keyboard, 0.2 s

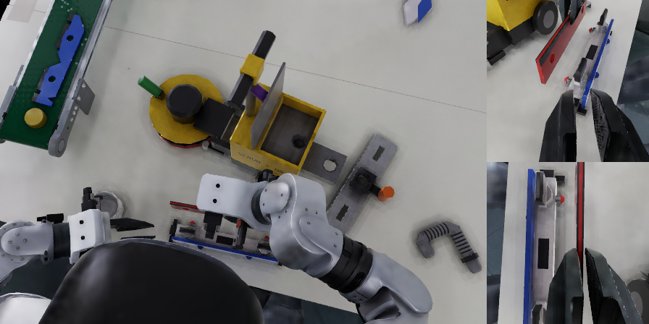R -22 682 118, -49 87 8, 17 1 98, 5. L -142 677 88, 89 42 15, 16 1 -99, 12. Camera 761, 0 96 28, 100 0 0

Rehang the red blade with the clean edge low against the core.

R> d2 f11 s3 x5 L> r1 w1 x1
